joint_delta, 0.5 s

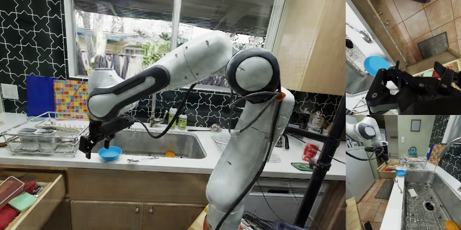R joints 6 -12 15 -132 0 129 8, 485 183 131, 15 -1 -99, -22 97 -5, 88. Camera -113 492 505, 58 -77 -28, -77 -63 10

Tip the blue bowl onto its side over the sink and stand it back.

R485574498557412485485472
